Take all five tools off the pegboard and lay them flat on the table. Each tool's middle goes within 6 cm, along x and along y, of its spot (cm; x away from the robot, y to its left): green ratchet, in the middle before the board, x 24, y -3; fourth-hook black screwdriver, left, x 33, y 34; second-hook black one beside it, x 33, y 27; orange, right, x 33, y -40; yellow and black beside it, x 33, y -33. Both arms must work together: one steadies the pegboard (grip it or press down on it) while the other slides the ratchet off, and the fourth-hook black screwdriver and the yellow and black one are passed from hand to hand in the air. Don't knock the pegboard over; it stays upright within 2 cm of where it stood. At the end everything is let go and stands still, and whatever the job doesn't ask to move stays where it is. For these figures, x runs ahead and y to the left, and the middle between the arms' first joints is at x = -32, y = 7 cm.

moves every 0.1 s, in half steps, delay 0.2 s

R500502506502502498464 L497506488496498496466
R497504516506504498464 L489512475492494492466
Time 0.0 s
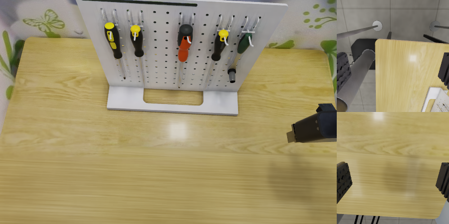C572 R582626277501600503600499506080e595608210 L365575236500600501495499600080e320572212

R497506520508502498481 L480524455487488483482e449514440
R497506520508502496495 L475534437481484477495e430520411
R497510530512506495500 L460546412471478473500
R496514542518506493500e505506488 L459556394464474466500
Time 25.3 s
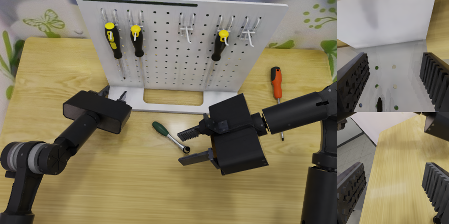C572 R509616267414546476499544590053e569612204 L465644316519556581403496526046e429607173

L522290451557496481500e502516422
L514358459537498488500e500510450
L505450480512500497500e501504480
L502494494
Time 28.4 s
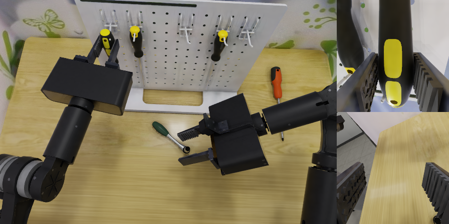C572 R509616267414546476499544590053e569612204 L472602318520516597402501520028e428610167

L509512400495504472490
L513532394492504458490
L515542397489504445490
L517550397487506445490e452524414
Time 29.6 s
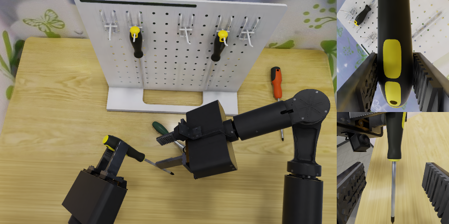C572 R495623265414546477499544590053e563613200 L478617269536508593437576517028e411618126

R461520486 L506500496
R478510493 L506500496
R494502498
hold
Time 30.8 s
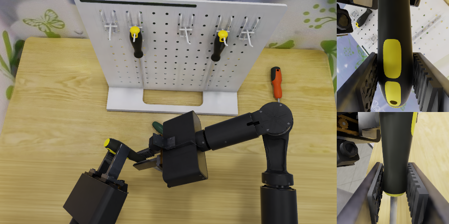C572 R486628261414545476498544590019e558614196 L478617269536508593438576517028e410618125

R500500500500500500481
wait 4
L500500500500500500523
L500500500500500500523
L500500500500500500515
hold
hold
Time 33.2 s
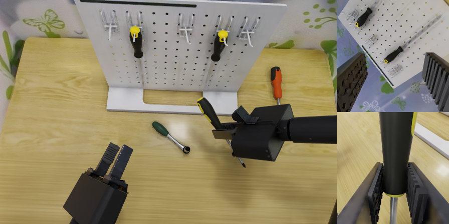C572 R539634283436575519567542561019e576618194 L478617269536508593438576517050e410618125

R610528553495552482490e522502497
R593530568493548476490e515490523
R578534580490542465490
R550538590486532461490
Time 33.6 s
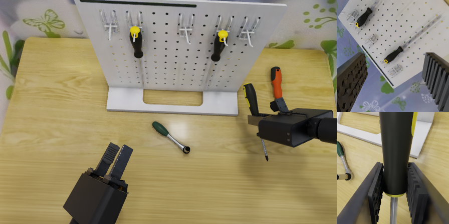C572 R563642294462585536592531525019e579617194 L478617269536508593438576517050e410618125

R532546596484526457490
R510554575487516469490
R498564552491508480490
R497552524494504490490
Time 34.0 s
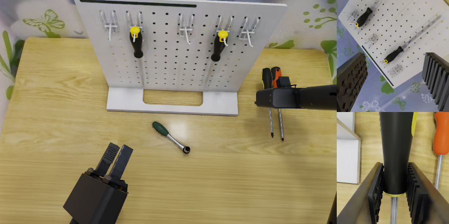C572 R573652313495595531600504503019e577611206 L478617269536508593438576517050e410618125

R496536504
R500528500
R500528498
R500516498
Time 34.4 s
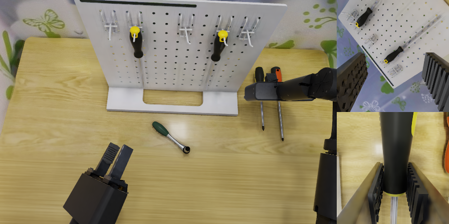C572 R573662316500596529600499501019e575609210 L478617269536508593438576517050e410618125

R500504498
hold
hold
R500500500500500500523
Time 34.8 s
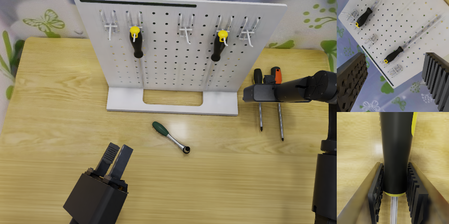C572 R573664316500596529600499501019e575609210 L478617269536508593438576517050e410618125

R498500500500500500523
R500500500500500500515
hold
hold
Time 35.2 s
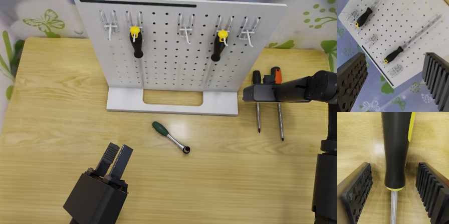C572 R573664316500596529600499501041e575609210 L478617269536508593438576517050e410618125

hold
R498480496502500502500
R498458492506498502500
R493442488524496509500
R487432485541494516500
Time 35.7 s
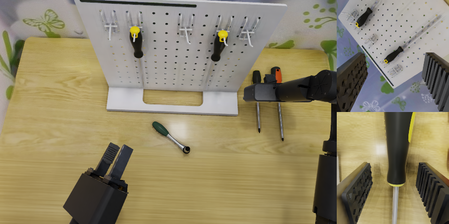C572 R572659315499595531600501502042e575611206 L478617269536508593438576517050e410618125

R485452479547492516506
R479470479549490514506
R473480477550490510500
R469480479552492510500
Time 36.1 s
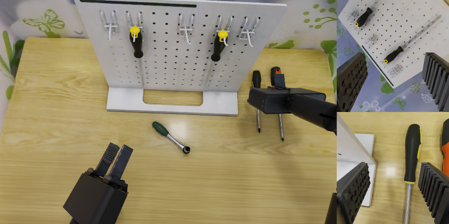C572 R566645314484577562599511512047e577619188 L478617269536508593438576517050e410618125

R457472476552492504500
R449466474550494500500
R435454475550498498500
R425444474550502494500
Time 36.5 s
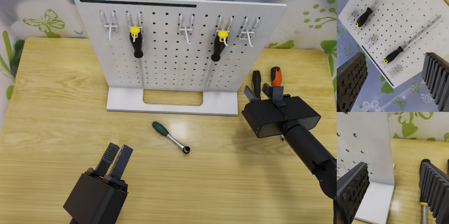C572 R558636312477543587597508522047e578624165 L478617269536508593438576517050e410618125

R413432476548512496500
R407426478548518498500
R409430480540522504500
R417436484532524508500
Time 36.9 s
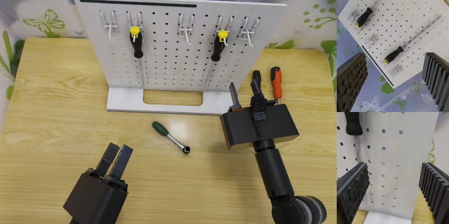C572 R542619308487505599599496513047e571624153 L478617269536508593438576517050e410618125

R438452489522518509500
R460472494514512507500
R482486499506506502500
R494498502
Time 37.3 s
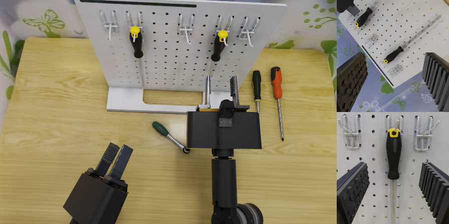C572 R530609305502487599600499498047e555621150 L478617269536508593438576517050e410618125

hold
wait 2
L502500506502500504500e506498504
L505496524505500514500e515500521
L510490549507500526500e524500545
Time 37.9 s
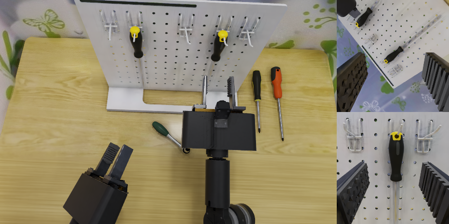C572 R529609305502487599600499498047e553621150 L479618268537509593436575518050e411618127

L513482571512498539500e533498566
L512472587514498547500e540494578
L512464593514498549500e544488586
L510454595514496551500e546482588
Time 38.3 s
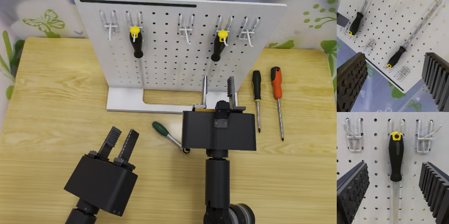C572 R529609305502487599600499498047e553621150 L481616282533512594418552522050e416617137

L504452592512494551500e544478586
L502444582512494545500e540476578
L501448568510496537500e535476564
L500458550507496528500e526478547
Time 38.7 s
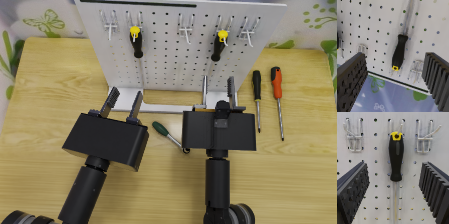C572 R529609305502487599600499498047e553621150 L481608300524515596403514522050e425614153

L499474530503496516500e517486529
L504486510e507494512
L502496502
hold
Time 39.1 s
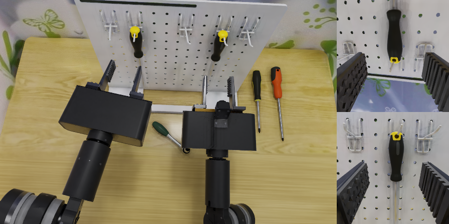C572 R529609305502487599600499498047e553621150 L481603307519515597402499520050e429611161

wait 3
L507504524e499496526
L518514577e496482582
L525510615e496466622
L517496597e497466602
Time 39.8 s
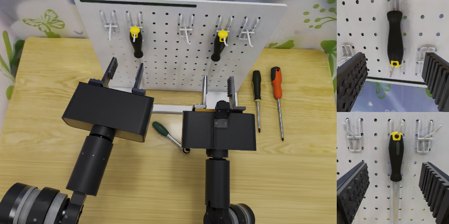C572 R529609305502487599600499498047e553621150 L483606314520516597402500520050e429609168

L506488544e498482548
L502490510
hold
hold
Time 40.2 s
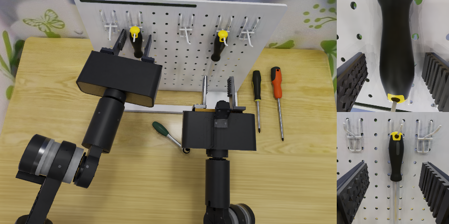C572 R529609305502487599600499498047e553621150 L485605327520515597402499520050e428605182

hold
L500500500500498500484
L498502500500498500484
L500500500500500500460e483506511
L500500500500500500464e483506511
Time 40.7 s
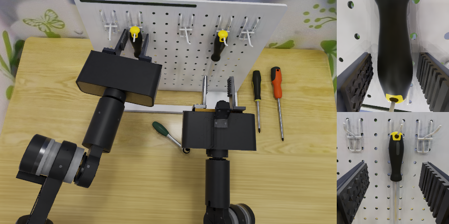C572 R529609305502487599600499498047e553621150 L485605327519515597402499519036e428605182

L498498502502500502475
L498502500500500500475
L500502500500500500475
L500496492
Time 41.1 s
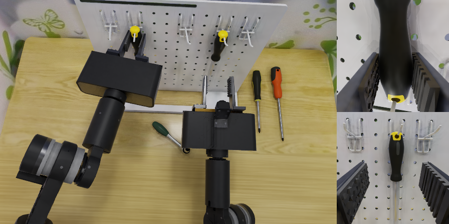C572 R529609305502487599600499498047e553621150 L485605327519515597402500520026e427606182

L501490480
L500492466
L500494456e463526488
L500494450e454530490
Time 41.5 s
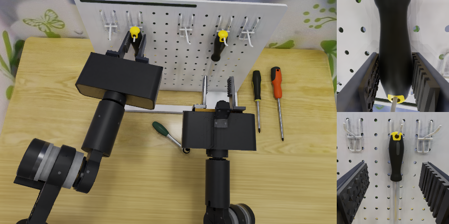C572 R529609305502487599600499498047e553621150 L485603323519515597402500519026e426607180

L496494450
L499496444
L499496440e471524473
L500500464e472516493
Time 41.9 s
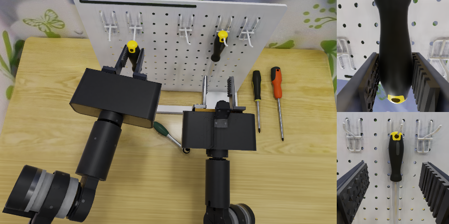C572 R529609305502487599600499498047e553621150 L485600312519514597402500519026e421612176

L500500490
hold
hold
hold
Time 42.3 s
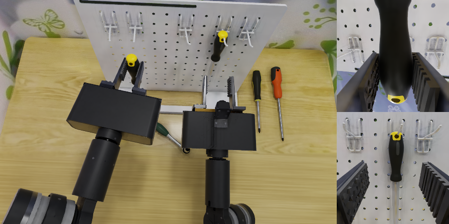C572 R529609305502487599600499498047e553621150 L485600307519515597402500519026e419614173

L490500502496498500490e502500500
L460496508490490502490e512496497
L427494511482482503490e522490493
L406500504472480503490e530486491
L398508493466484500490e533484490
L403516481464488498490e533484490
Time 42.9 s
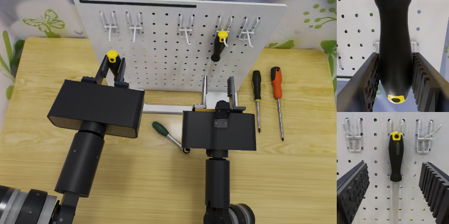C572 R529609305502487599600499498047e553621150 L470601309507529595400498509026e422612172

L419520474468492498490e531484489
L439518475474496499490e524486493
L467512482484498497490e516492497
L488502493494498498490e506496498
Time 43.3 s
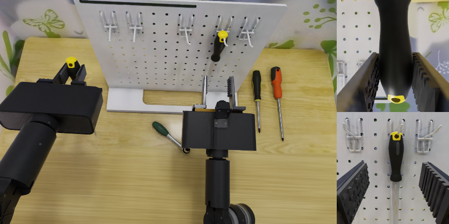C572 R529609305502487599600499498047e553621150 L452606304502552586400498503026e427610170

hold
hold
hold
hold
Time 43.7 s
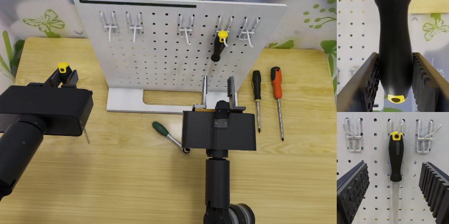C572 R529609305502487599600499498047e553621150 L450606303502554584400499502026e429608170

L494508506498498500490e498500504
L471530521494490500490e497496516
L442556539488482497490e499490530
L419580552482474497490e498484546
L405596558480468497490e497478560
L403606553476466497490e495472568
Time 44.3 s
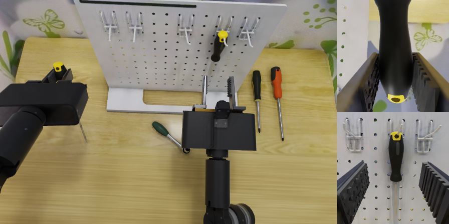C572 R529609305502487599600499498047e553621150 L439619310492562578401500489026e429606176

L410610544474466495490e494466574
L424602538476468493490e494462574
L443600525476472491490e495458572
L467588516478476491490e493456568
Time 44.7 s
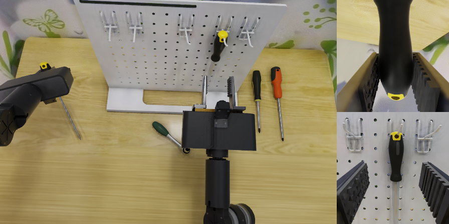C572 R529609305502487599600499498047e553621150 L420642320476575561407500463026e428600190

L489574512480480491490e493456564
L506556508484486491490e493458556
L516538505488490491490e494466542
L518528501492494494490e494474532
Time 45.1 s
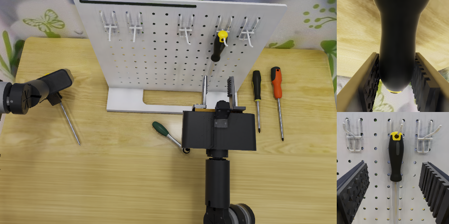C572 R529609305502487599600499498047e553621150 L416660321472585545414499450026e426592202

L512512505496498496490e497484518
L506502502e500492510
hold
hold
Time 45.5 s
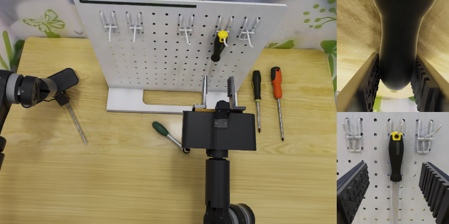C572 R529609305502487599600499498047e553621150 L418664322474587541415499447026e426588207

hold
hold
L500500500500498500520
L500500500500500500520
L500500500500500500513
